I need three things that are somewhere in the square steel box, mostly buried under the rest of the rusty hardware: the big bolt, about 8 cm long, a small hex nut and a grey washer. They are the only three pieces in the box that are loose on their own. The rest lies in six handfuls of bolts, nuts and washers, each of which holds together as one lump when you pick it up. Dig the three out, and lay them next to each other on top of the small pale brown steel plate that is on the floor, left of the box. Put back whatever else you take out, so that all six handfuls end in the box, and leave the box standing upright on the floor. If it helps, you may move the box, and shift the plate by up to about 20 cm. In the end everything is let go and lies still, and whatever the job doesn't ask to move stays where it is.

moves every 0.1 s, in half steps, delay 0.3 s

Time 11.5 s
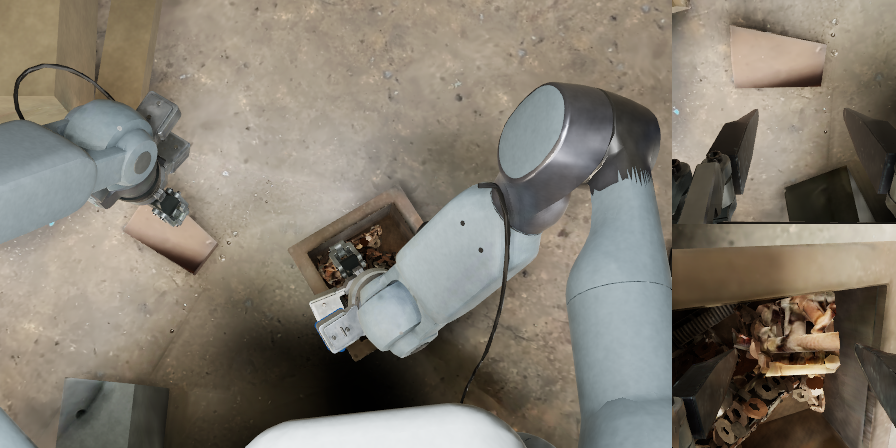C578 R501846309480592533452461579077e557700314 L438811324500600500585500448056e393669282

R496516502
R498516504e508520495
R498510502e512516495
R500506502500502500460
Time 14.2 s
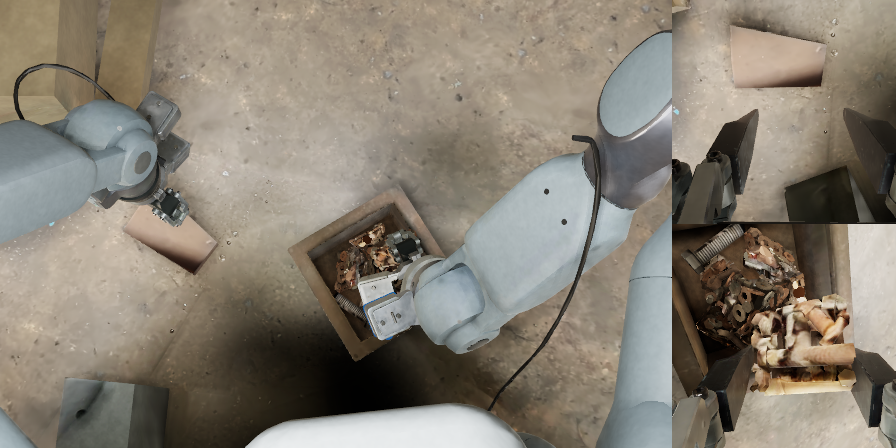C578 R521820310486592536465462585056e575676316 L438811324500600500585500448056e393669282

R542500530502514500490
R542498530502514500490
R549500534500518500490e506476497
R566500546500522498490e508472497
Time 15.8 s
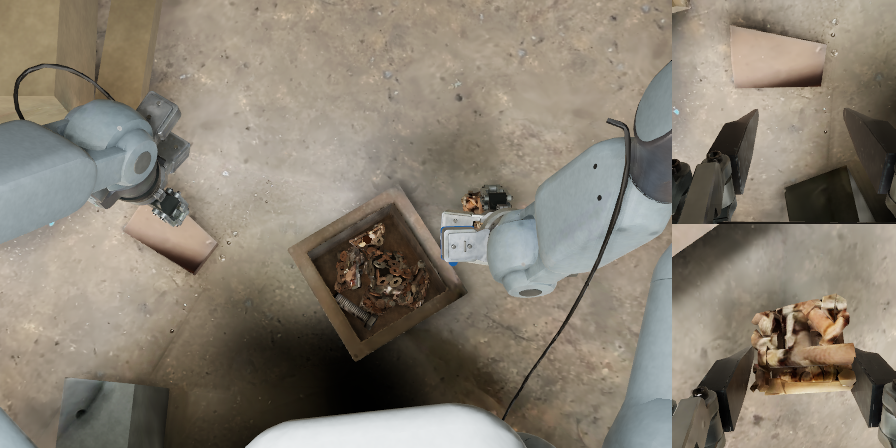C578 R553839329499592539498461592056e583682314 L438811324500600500585500448056e393669282

R494528503e506530495
R500528500
R500520502
R498516504
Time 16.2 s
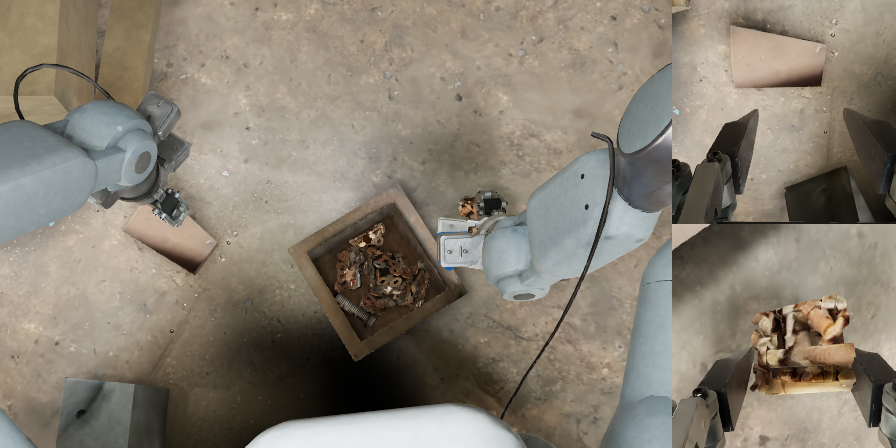C578 R553846329499592539498461592056e582690313 L438811324500600500585500448056e393669282

R494514501
R496514502
R494514501
R494514503
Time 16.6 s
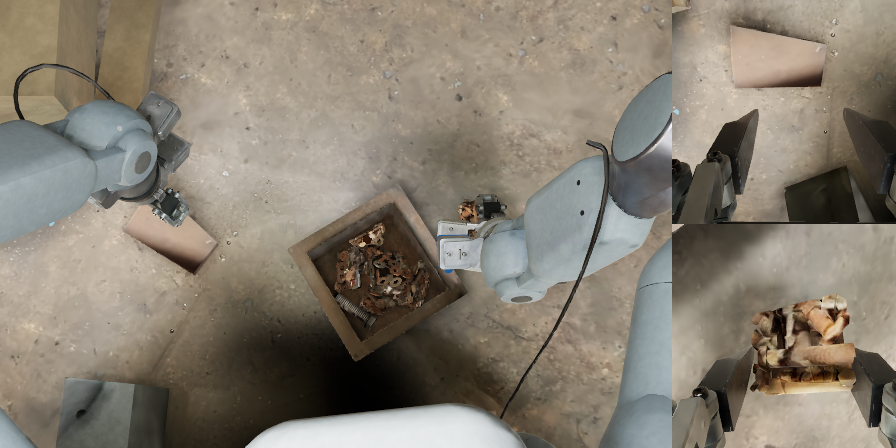C578 R554849329500592539498461592056e581693313 L438811324500600500585500448056e393669282

R494508501
R496502502
R494500501
R494500501
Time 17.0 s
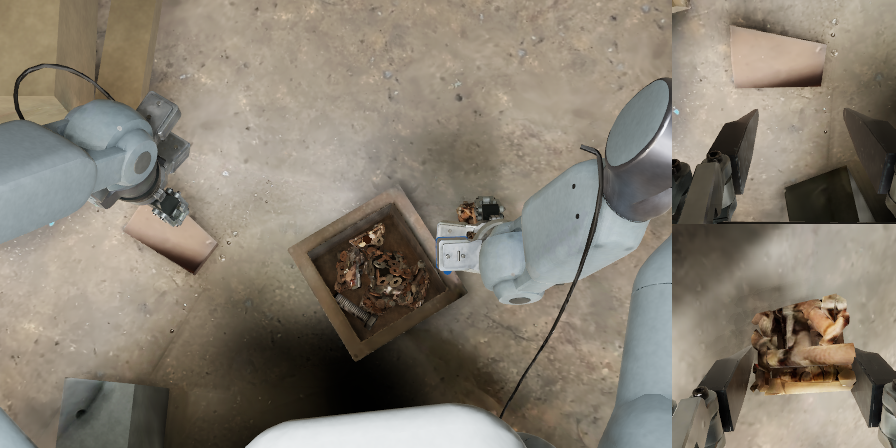C578 R554852329500592539498461592056e581696313 L438811324500600500585500448056e393669282

R494498501
hold
hold
hold
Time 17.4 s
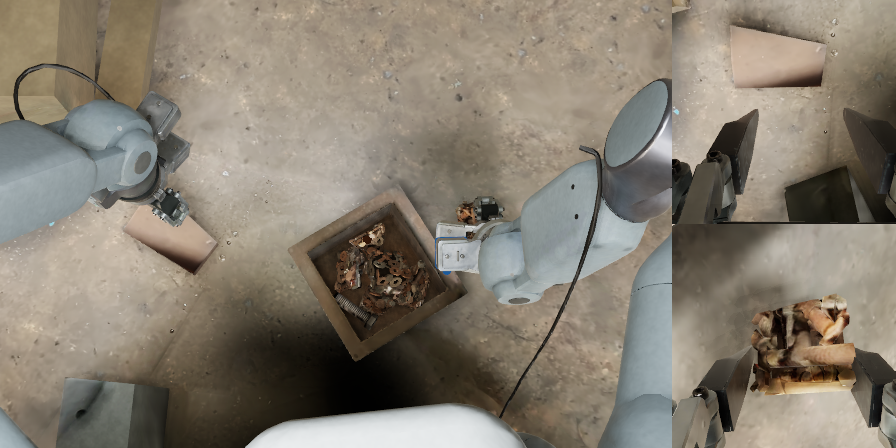C578 R553852329499592539498461592056e581696312 L438811324500600500585500448056e393669282

R500506500
R500512500
R500514500
R500516496
R500500500500500500490
R500500500
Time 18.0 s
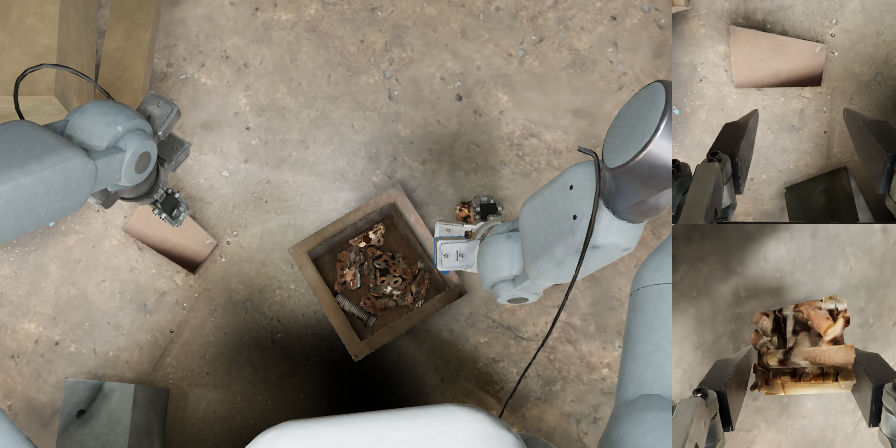C578 R553853331499592540498460592056e580697312 L438811324500600500585500448056e393669282

hold
hold
hold
hold
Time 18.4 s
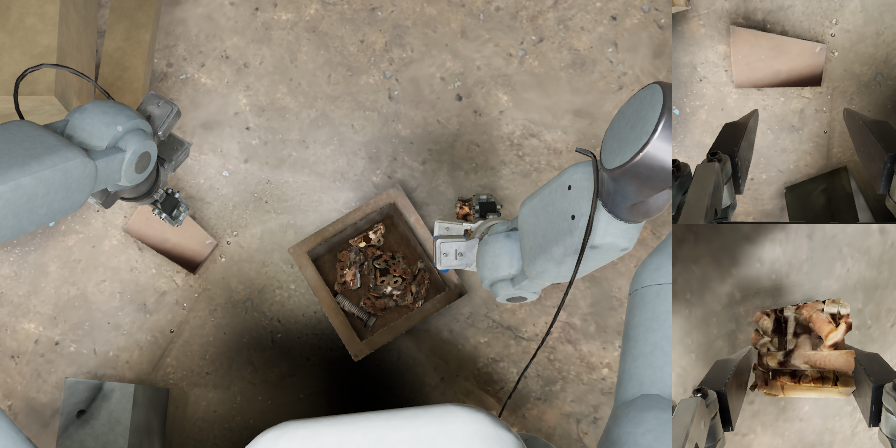C578 R553853331499592540498460592056e580697312 L438811324500600500585500448056e393669282

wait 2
R502500500500500500514
R502500500500500500514
R502500498500500500512
hold
R501476488
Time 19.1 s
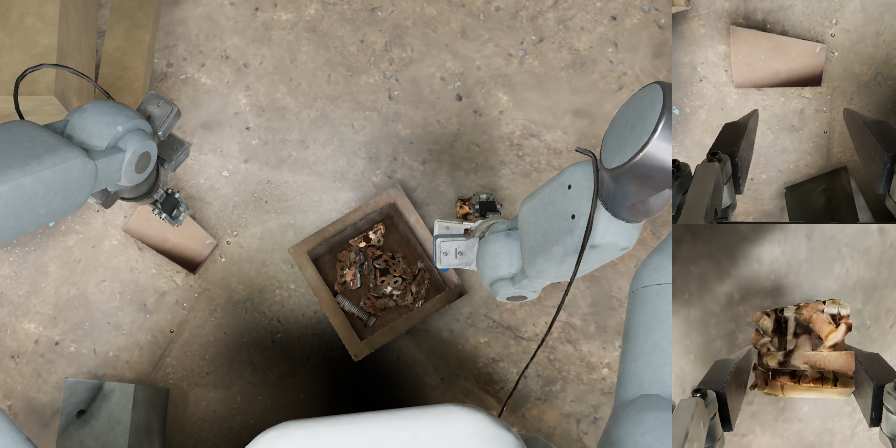C578 R552853331499592540498460592065e580697312 L438811324500600500585500448056e393669282

R502452478
R501432468
R499422462e538442497
R493432465496512502500e539454493
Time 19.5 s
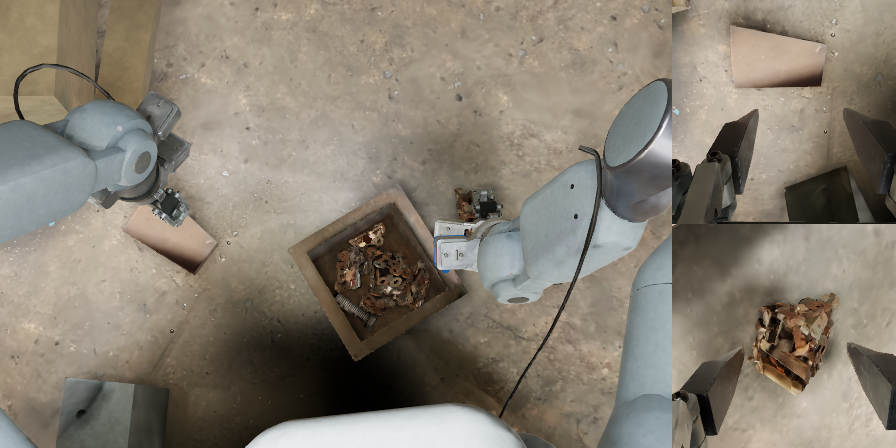C578 R552848330499591541498459591068e582693312 L438811324500600500585500448056e393669282

R486446475495524506500
R473460484495530508500
R473470486494534505500
R455480482493534507505
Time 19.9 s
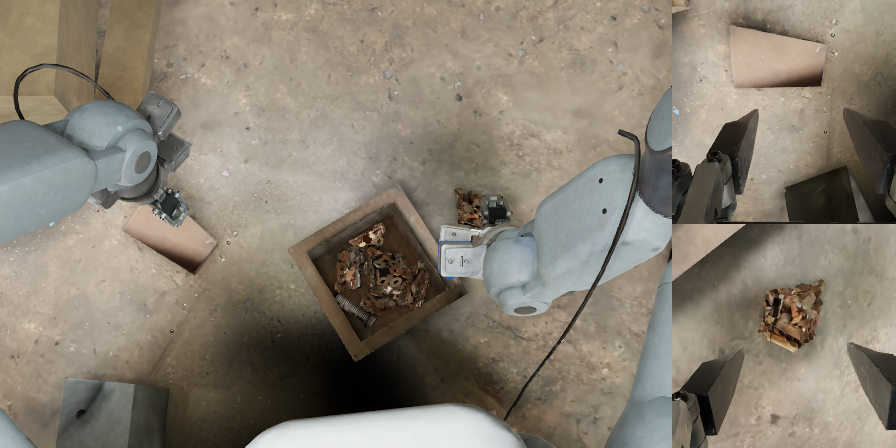C578 R553836325501592539504461592068e588685312 L438811324500600500585500448056e393669282

R445484481493536507505e481510506
R440494473493534507505e469518509
R434498474493532507500
R440502473493534507500
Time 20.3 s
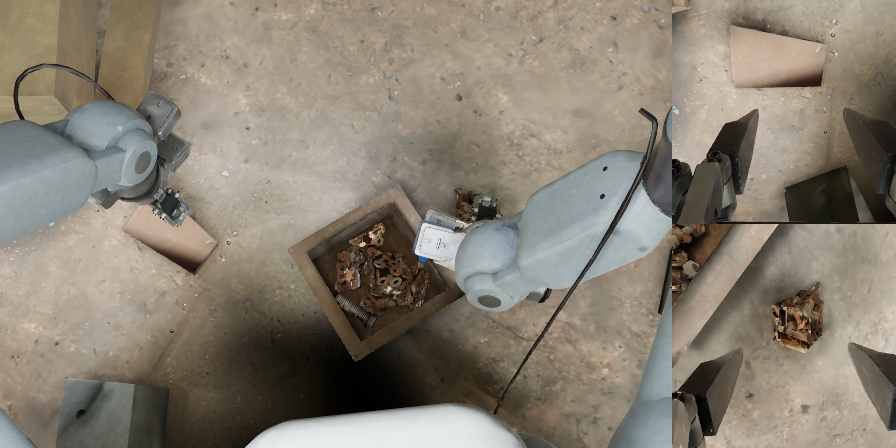C578 R547831322507594535529465589071e590684311 L438811324500600500585500448056e393669282

R440502479493534507500
R440502477494536505500
R442502479494536505500
R440502477493534507505
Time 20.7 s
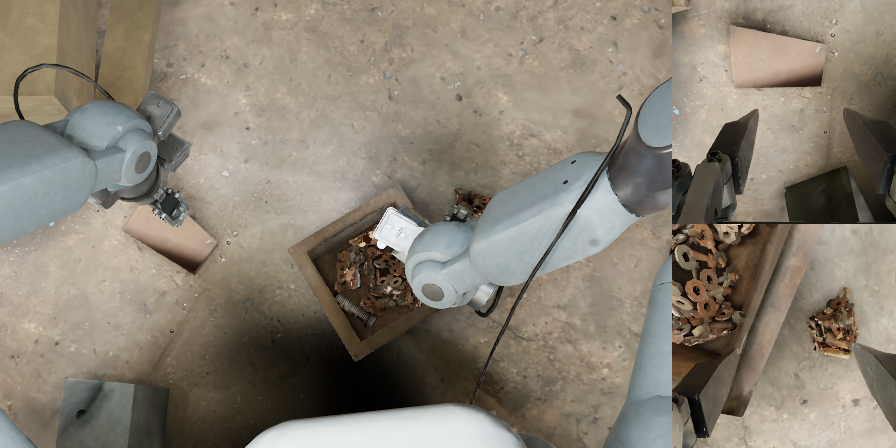C578 R534830316511596526555472578074e585690312 L438811324500600500585500448056e393669282

R449502482495530508505
R463502485495520506500
R473506488496520504500
R473510490496522502500
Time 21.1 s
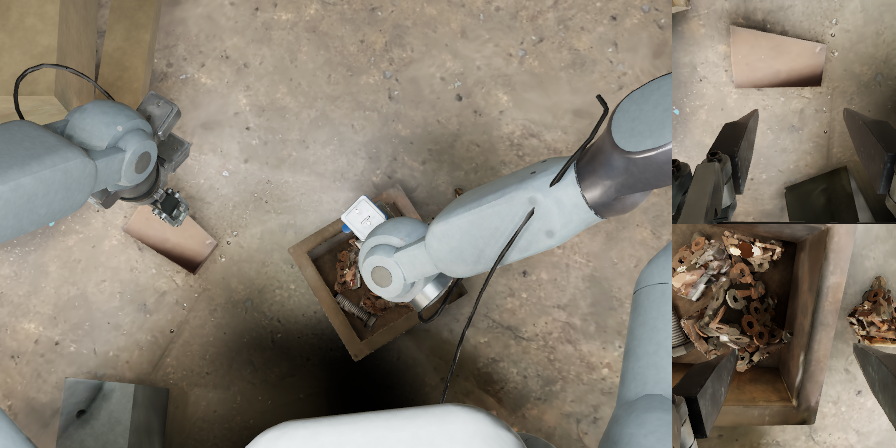C578 R523830312513597520574478563078e580696312 L438811324500600500585500448056e393669282

R473510488496518504500
R481508492498514504500e505530490
R491510493498514502500e511530489
R495514494496516502500
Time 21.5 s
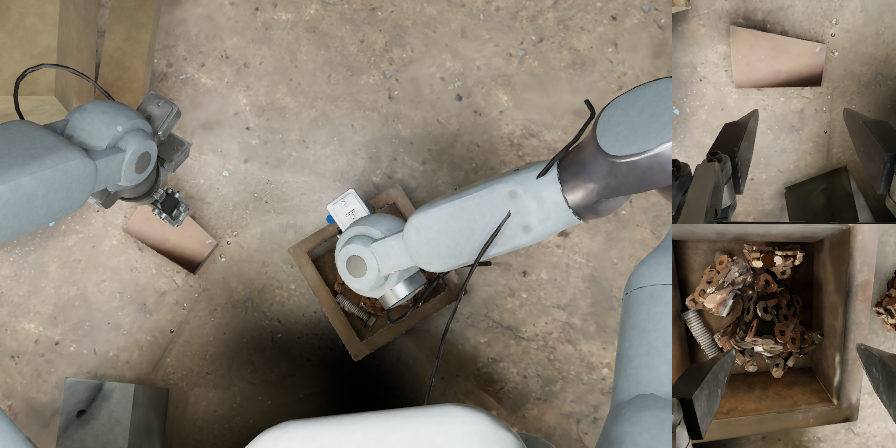C578 R519831311513598516582481554079e579700312 L438811324500600500585500448056e393669282

R496516496496516502500
R496516498498516502500
R496514496498514504500
R499508494498508502500
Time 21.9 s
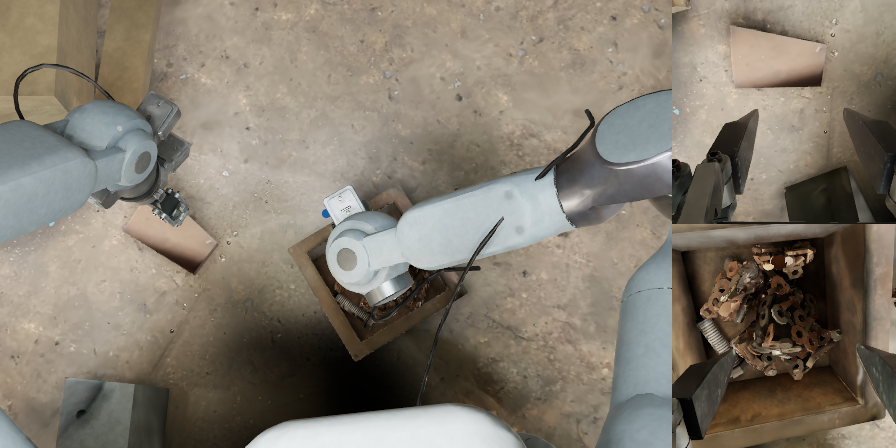C578 R516834310513598512588483544079e579705310 L438811324500600500585500448056e393669282

R500504496
R500502496
R498500496
R498500496
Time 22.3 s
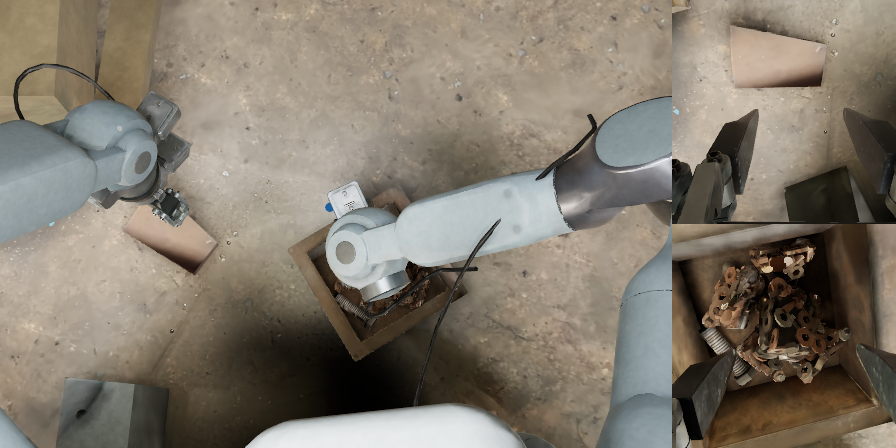C578 R516835310512599511591484539079e579707310 L438811324500600500585500448056e393669282

R498500496
R498502496
R500500496
hold
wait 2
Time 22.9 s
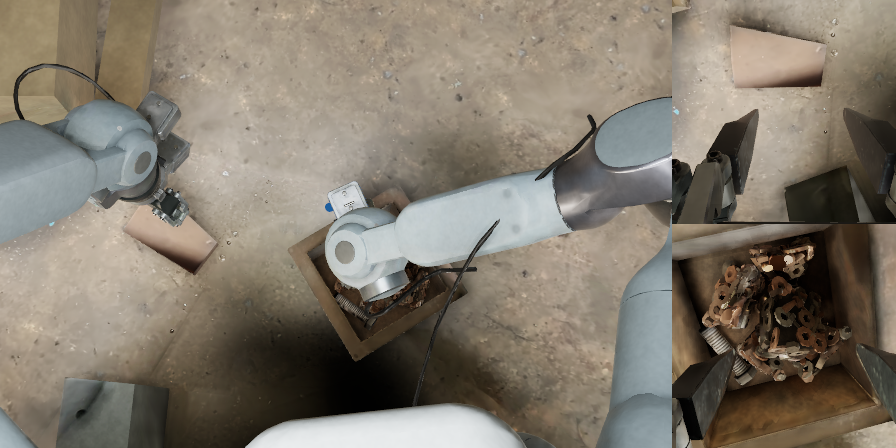C578 R516835310512599510591485538079e579707310 L438811324500600500585500448056e393669282

hold
R502506502498498500500
R502512502498494500500
R504516502498494500500
R502518498498492500500
R502516500498494500500
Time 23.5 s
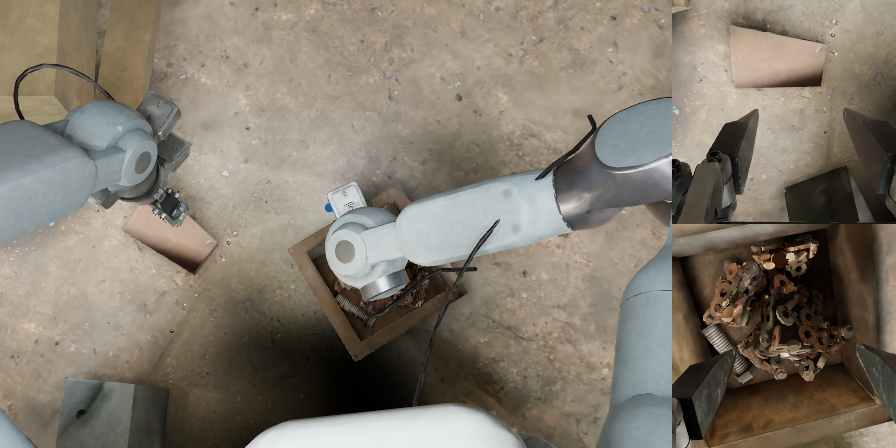C578 R516836310512599510591485540079e579707310 L438811324500600500585500448056e393669282

R502514500498494500495
R504516502500494500495e505516492
R504516500500494500500e505518492
R504518498498496500500
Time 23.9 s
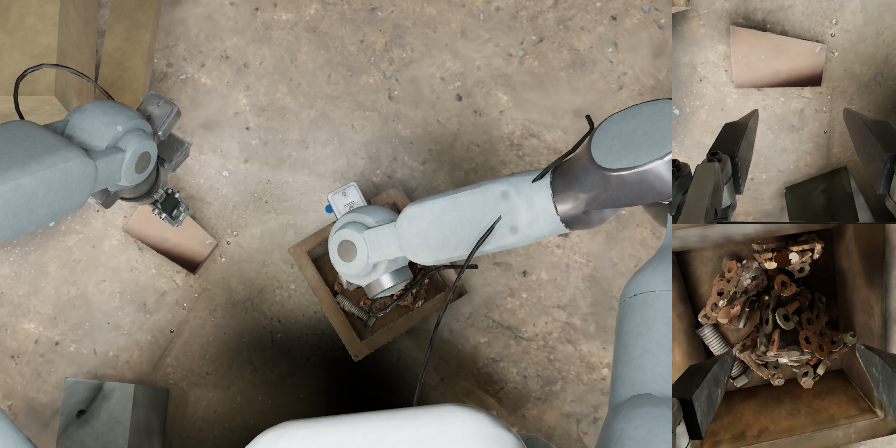C578 R516839310511599509589486543078e579708309 L438811324500600500585500448056e393669282

R502516502498496500500
R502516502
R502516500
R502516500
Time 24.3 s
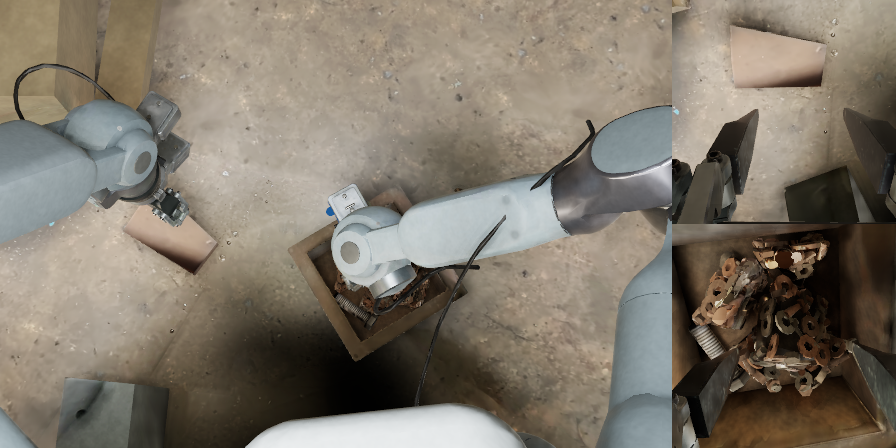C578 R517842310511599509587486547074e579710308 L438811324500600500585500448056e393669282

R504518498e503520490
R502518498e503522490
R504516498
R502514504
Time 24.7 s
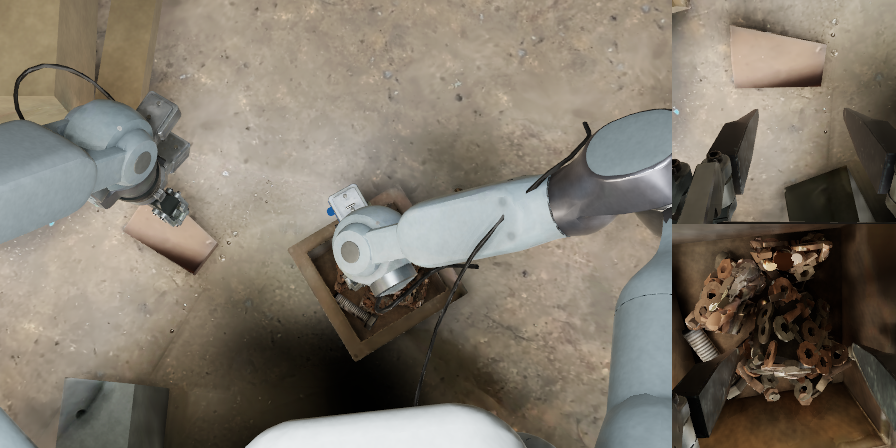C578 R517845310511599509587486547074e579711308 L438811324500600500585500448056e393669282

R502516502
R500516500
R502516500
R502516500
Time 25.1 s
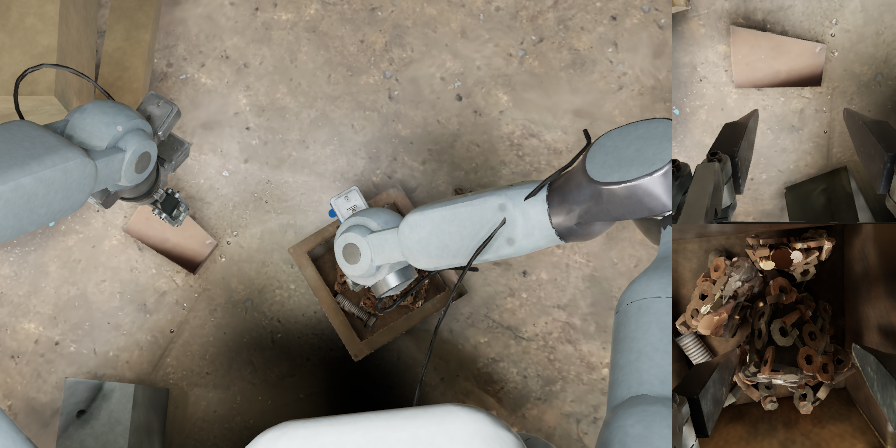C578 R517848311511599508587486547074e579714307 L438811324500600500585500448056e393669282

R504516500
R502518498e501518490
R502518498e501520490
R502516498
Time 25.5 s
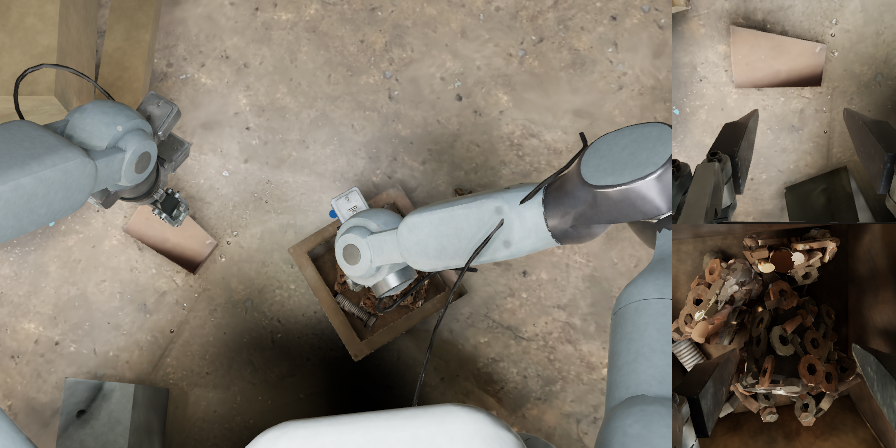C578 R518851311511599508587486547074e578716306 L438811324500600500585500448056e393669282

R504516502
R504516504
R504516502
R504510500500498498460
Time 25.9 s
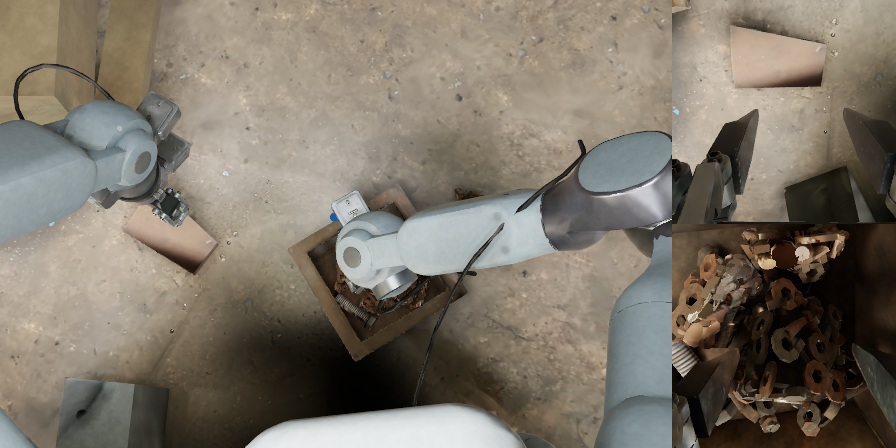C578 R518853311511599508587487547074e578718305 L438811324500600500585500448056e393669282

R502506498500498498460
R506504499500500498460
R510506501500500498460
R510506501500500498460
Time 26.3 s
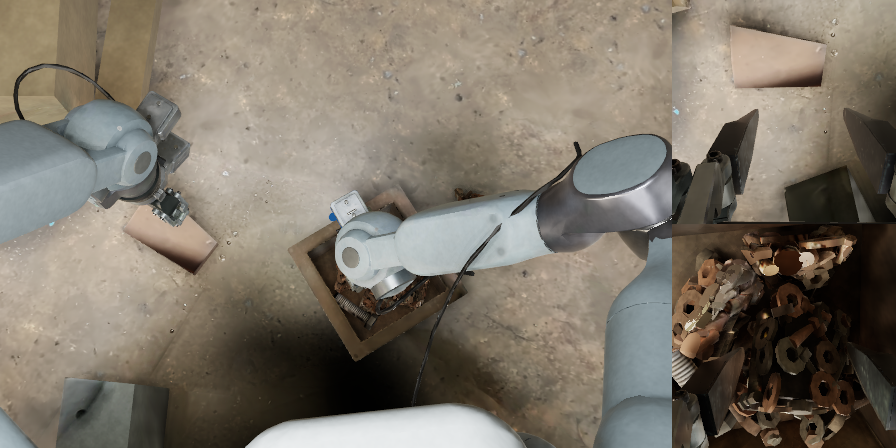C578 R517855311511599508587487548068e577719304 L438811324500600500585500448056e393669282

R510506501500500498460
R510506501
R510506501
R500500500500500500490
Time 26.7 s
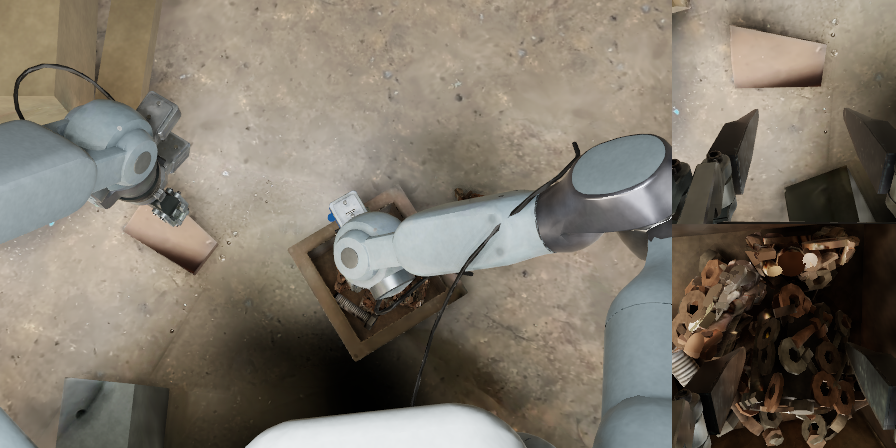C578 R517855311511599508587487548066e577719304 L438811324500600500585500448056e393669282

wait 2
R504502500500500500460
R504502500500500500460
R502484500500500500460
R500464498
R502448498500500498460
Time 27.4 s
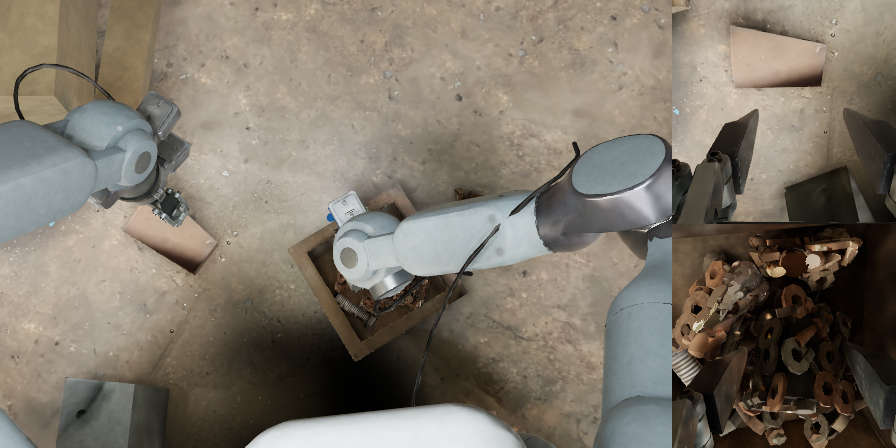C578 R516855311510599508587487548064e577719305 L438811324500600500585500448056e393669282

R502444498500500498460
R496422498500500500460
R492400497500498500460e536464507
R490386499502498502460e542458506
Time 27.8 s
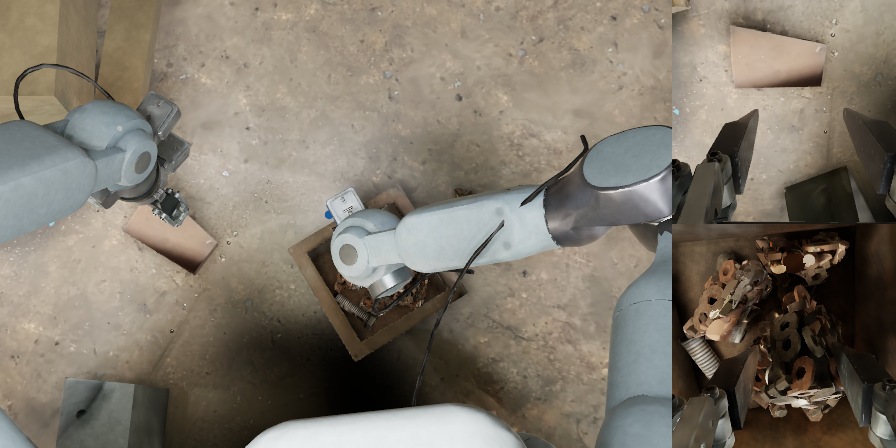C578 R516846310511599508587487548046e580714306 L438811324500600500585500448056e393669282

R490382495502498502460
R522422500502498502460
R550464504
R576486501
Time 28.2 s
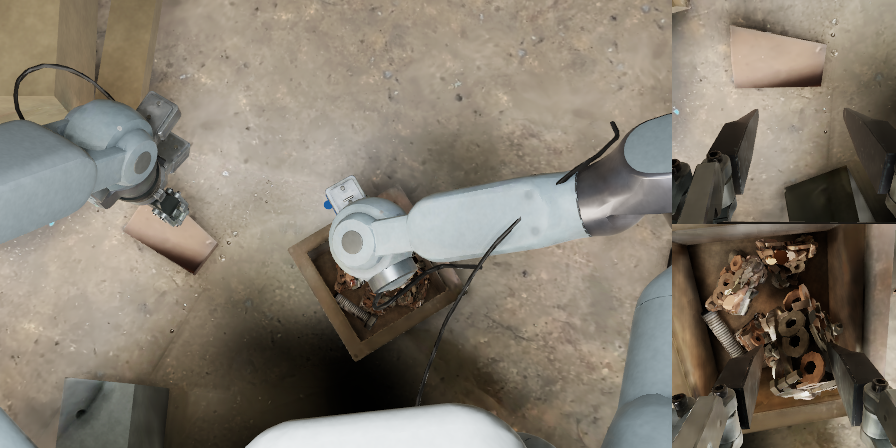C578 R517825308512599508587486547043e588707306 L438811324500600500585500448056e393669282

R544490500
R542494504
R554498503
R576502505
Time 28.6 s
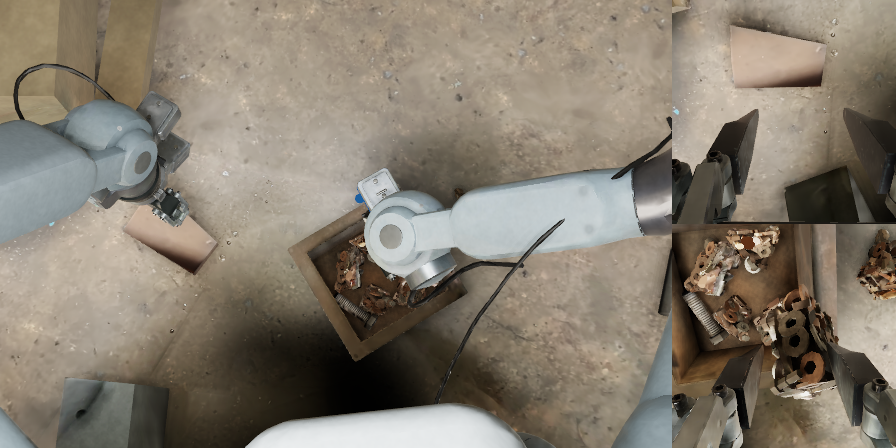C578 R527821309511599508587486547043e598701304 L438811324500600500585500448056e393669282

R548500502
R548498504
R558498505
R578500505e547466472
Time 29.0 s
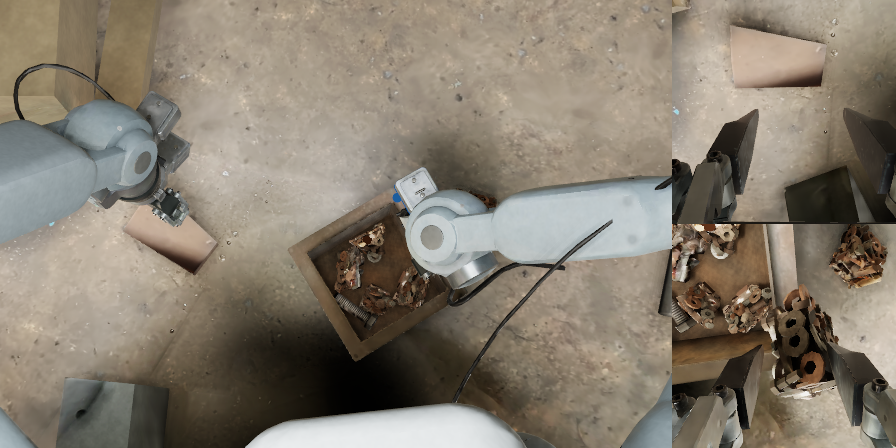C578 R538821309511599508587486547043e607697300 L438811324500600500585500448056e393669282

R550500502e525470486
R548506504
R556516505
R574522502
